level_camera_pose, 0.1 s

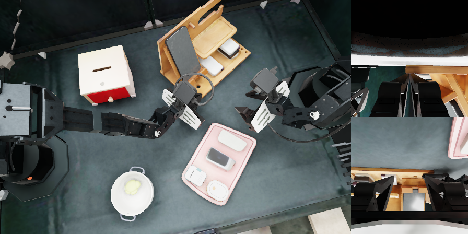R 172 594 243, -54 70 47, -66 0 -75, 52. L 49 642 285, 66 39 64, -70 2 71, 0. Camera 665, -4 95 32, 100 5 0
R543648311446570547434500425052 L512661321566539564430502571000

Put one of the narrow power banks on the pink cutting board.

R542649320447570549432500427053 L509667321564544563429500571000
